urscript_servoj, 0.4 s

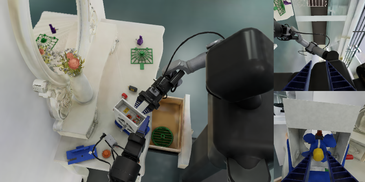R joints -1 -43 28 -85 24 -44 -49, 346 -113 101, 54 84 -3, 84 -53 14, 37. L joints -80 77 -92 -101 16 -64 -57, 287 28 375, -22 -98 0, 0 0 100, 36. Camera 280 334 1124, 7 -49 -87, -99 -14 0
servoj([-0.0206, -0.7426, 0.4921, -1.4902, 0.4232, -0.7709, -0.8594]) # right
rq_move(163) # right
servoj([-1.3969, 1.3465, -1.6017, -1.7683, 0.2751, -1.1181, -0.9913]) # left
rq_move(166) # left

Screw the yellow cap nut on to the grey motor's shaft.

servoj([-0.1566, -0.8607, 0.7074, -1.4295, 0.1506, -0.7948, -0.1917]) # right
